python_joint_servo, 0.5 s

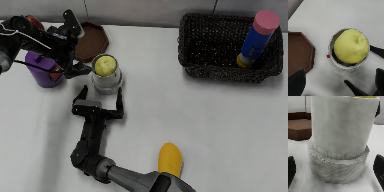R joints 65 171 -132 -98 68 119, 438 136 30, 99 -7 -12, -5 -99 12, 99. L joints -2 115 -95 -30 57 73, 470 183 165, 28 -47 -84, -85 -52 1, 84. Camera 16 -16 951, 41 3 -91, 7 -100 0
right.servo_j([1.128, 2.978, -2.297, -1.718, 1.187, 2.076])
right.gripper.move(0.099)
left.servo_j([-0.027, 2.004, -1.649, -0.528, 0.996, 1.276])
left.gripper.move(0.084)

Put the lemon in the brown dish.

right.gripper.move(0.100)
left.servo_j([-0.098, 2.043, -1.736, -0.455, 1.040, 1.219])
left.gripper.move(0.085)
